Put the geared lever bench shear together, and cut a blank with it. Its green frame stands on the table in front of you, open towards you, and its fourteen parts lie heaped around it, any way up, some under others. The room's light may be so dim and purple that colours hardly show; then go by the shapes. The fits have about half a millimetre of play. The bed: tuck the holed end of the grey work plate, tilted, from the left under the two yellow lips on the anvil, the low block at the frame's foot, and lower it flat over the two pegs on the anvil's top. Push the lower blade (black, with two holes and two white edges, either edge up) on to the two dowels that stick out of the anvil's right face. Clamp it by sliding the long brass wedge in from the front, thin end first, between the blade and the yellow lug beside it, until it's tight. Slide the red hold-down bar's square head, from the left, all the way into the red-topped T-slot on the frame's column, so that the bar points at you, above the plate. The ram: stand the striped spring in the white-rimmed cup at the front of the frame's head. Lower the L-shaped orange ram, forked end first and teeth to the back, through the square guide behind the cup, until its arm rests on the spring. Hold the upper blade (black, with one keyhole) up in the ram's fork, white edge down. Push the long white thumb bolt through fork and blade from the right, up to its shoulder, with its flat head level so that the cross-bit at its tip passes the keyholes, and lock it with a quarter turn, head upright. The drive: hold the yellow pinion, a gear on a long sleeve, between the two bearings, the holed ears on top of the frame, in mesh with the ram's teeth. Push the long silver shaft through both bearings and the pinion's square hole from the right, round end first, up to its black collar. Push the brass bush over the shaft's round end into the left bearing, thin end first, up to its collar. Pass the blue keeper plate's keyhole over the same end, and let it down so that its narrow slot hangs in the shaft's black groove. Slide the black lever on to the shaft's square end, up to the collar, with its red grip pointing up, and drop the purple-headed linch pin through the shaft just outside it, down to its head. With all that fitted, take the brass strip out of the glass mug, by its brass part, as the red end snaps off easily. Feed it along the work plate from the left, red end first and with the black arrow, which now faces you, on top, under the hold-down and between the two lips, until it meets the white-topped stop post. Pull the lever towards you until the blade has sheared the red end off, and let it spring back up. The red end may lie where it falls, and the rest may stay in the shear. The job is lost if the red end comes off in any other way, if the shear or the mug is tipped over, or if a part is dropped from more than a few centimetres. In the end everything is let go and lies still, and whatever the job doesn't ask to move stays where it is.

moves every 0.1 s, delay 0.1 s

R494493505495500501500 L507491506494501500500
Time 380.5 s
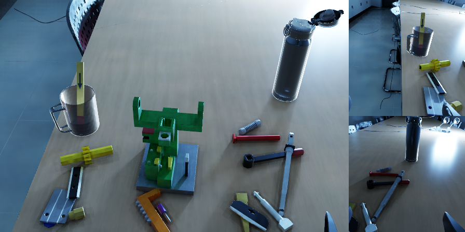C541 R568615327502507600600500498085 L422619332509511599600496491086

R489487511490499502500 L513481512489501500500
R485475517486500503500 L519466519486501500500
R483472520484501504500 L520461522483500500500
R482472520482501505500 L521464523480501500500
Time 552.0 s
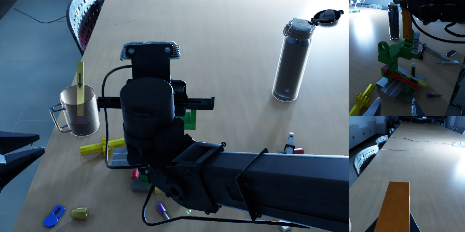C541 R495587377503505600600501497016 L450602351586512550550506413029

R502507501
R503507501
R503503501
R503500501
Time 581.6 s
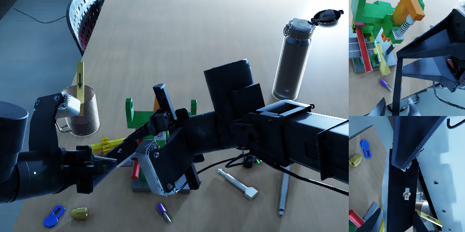C541 R482605352411542519468414540028 L478605343562550561578454458021

L501501502500500500479
L501500501500500500480
L500501501499500500492
L500501501499500500495
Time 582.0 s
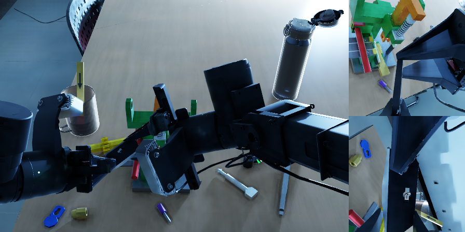C541 R482605352411542519468414540028 L478605343562550561578453459006

L500501500500500501495
L500501500500500501495
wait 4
R500500499500499500514
R500500500500499500512
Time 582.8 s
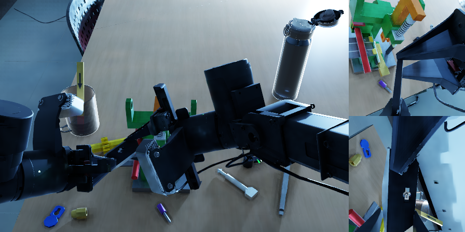C541 R482605352411542519468414540029 L479605343562550561578453459006

R500500499500499500510
R502502501
R502503501
R502503501
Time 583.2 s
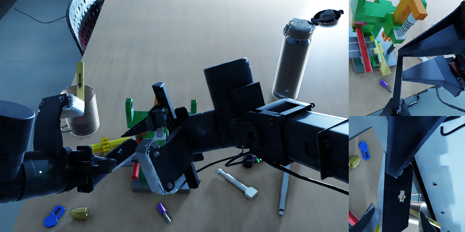C541 R482605351411542518468414540039 L478605343561550561579454459006

R508499501
R514497500500502499500
R523491496
R528488494
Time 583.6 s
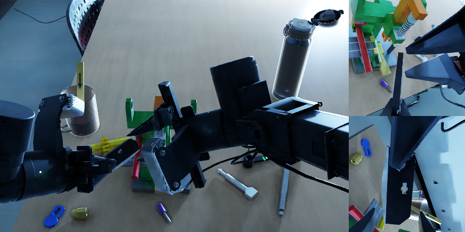C541 R487603351412542520468414540039 L478605343561550561579454459006

R525498495496503501500
R520510497492507502500
R519517500488511502500 L504508496501496503495
R521515504487515503500 L509516493503492507495
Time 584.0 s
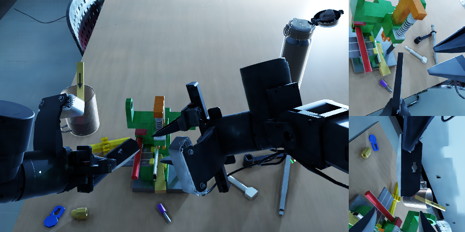C541 R495605350412543522472417549039 L479606342560551562579455459006

R522514506486517504500 L513525495505487510495
R523515506486517504500 L514529501507484512495
R523515506486517504500 L514531507508482513495
R523515506486517504500 L514529511510482512495
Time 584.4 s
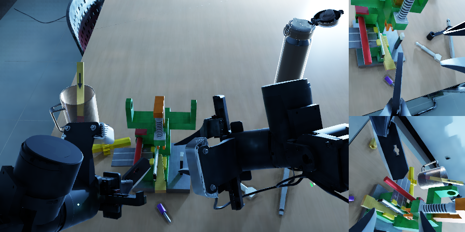C541 R504611351416544533487427567039 L486617340543554572590472468006

R523516506485517503500 L513525515511483511495
R523516506485517503500 L513520518512484510495
R524517505485518503500 L510516519511486508495
R524517505486518504500 L508515517510487507495
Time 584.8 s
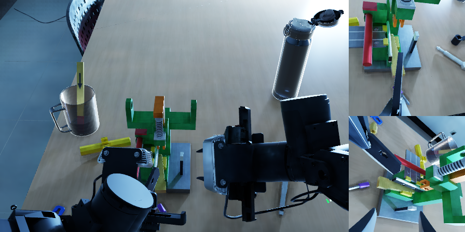C541 R513617352422548541505440580039 L491627345522549584598489481006

R524516506486518504500 L505512517509489506495
R524516506486517504500 L504510515509491505495
R524516505486517503500 L502508517508492505495
R524517504486517503500 L502507518507492505495
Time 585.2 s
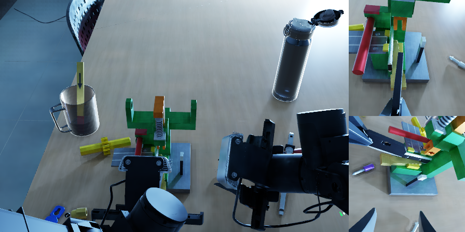C541 R521623354429552547523454586039 L494632350511543590599496490006

R524518504485517503500 L499504522505494503495
R525519503485517503500 L495502525503496502495
R525520503484517503500 L495500517502497501495
R524522502484517503500 L498501506
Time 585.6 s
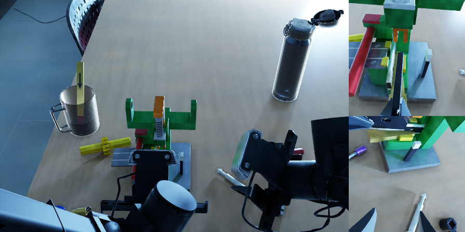C541 R531629355438559552544472585039 L494633359504538592600499495006

R524521502484517503500
R522519502486516503500
R516515501490512502500
R513512501491510502500
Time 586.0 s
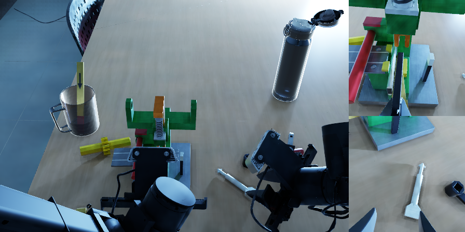C541 R538635356445564553559485579039 L494634359505538592600500495006

R511511501492508502500
R511511501492508501500
R510508501494507501500
R507506501496505500500
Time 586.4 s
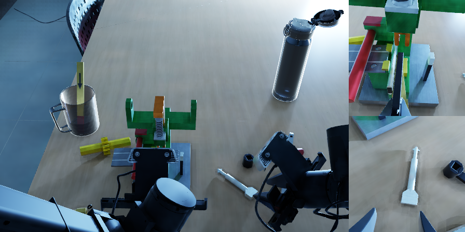C541 R543638356449568552567494574039 L494634359504538592600500496006

R506506501496504501500
R507506501496504501500
R507506501495505501500
R507506501495505501500
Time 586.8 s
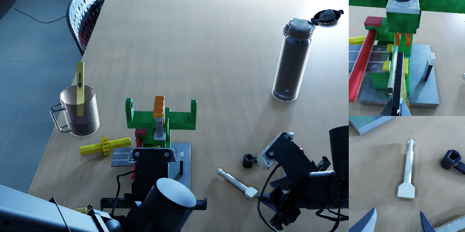C541 R545640356450570552571498571039 L494634359504538592600500496006

R505505501497504500500
R503504500
R502503500
R501502500
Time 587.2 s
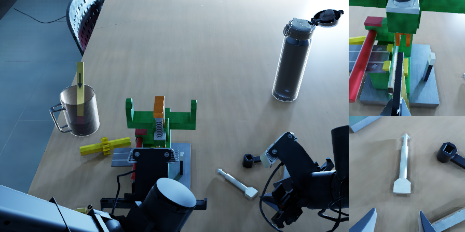C541 R546640356451571551572499569039 L494634359504538592600500496006

R501502500
R501502500
R501502500
hold
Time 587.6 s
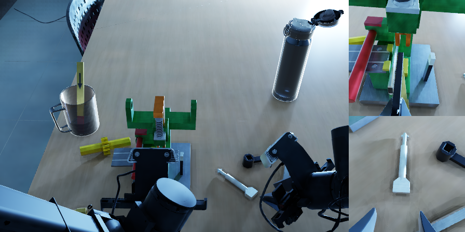C541 R546641356452571552573500569039 L494634359504538592600500496006

hold
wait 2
R495508505 L501500507
R490516509500499501500 L501499514
R487518512 L502499519501501500495
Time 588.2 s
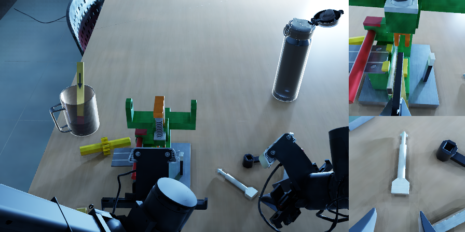C541 R544644358452571551573500569039 L494634361503538592600500497006

R488515512 L502499520
R493507509 L503499512
R494504509 L503498511
R494504509 L503499513501501499495
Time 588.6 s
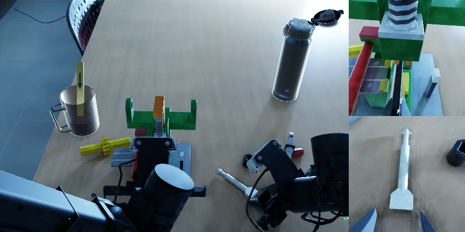C541 R541649360451571550572501569039 L494634366503537593600501496006

R494504506 L502500511
R497500504 L501498506
R499499502 L503496502
R499499502 L502495501
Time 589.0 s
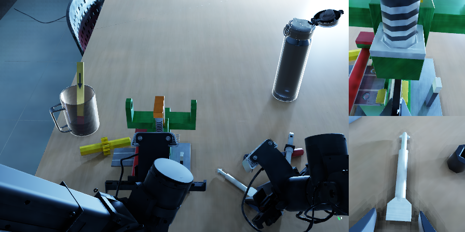C541 R540650362451571551572500569039 L494634369503536593600500497006

R499499501 L502494500
L502492500
L502489500
L502491500
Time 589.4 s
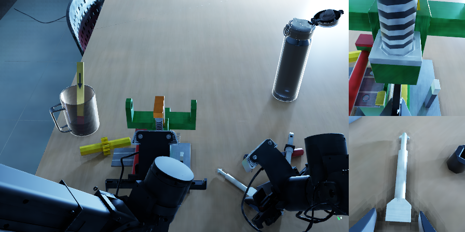C541 R540650362451571551572500569039 L494633369503536593600500497006

L502492500
L501490500
L501490500
L501492500
